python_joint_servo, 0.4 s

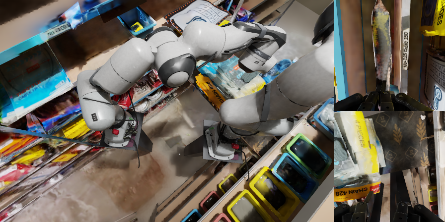R joints -6 7 -49 -119 6 109 1, 295 -698 259, -13 21 -97, -86 -51 0, 39. L joints -61 53 -10 -67 81 68 -34, 502 -171 328, 69 72 -7, -6 -5 -100, 3. Camera -189 5 887, 33 3 -94, 12 -99 1
right.servo_j([-0.109, 0.114, -0.856, -2.080, 0.109, 1.906, 0.011])
right.gripper.move(0.039)
left.servo_j([-1.071, 0.920, -0.170, -1.164, 1.407, 1.179, -0.593])
left.gripper.move(0.003)

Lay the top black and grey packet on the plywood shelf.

right.gripper.move(0.040)
left.servo_j([-0.883, 0.802, -0.084, -1.413, 1.490, 1.429, -0.666])
left.gripper.move(0.000)
